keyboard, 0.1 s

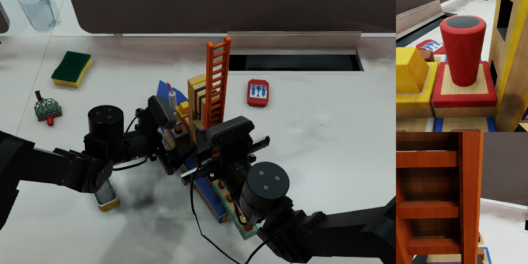R 15 549 391, -46 0 89, 89 0 46, 31. L -24 637 443, 85 26 45, 46 2 -89, 79. Camera 719, 0 82 57, 100 0 0

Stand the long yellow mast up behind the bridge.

R> w1 x31 L> w1 x41
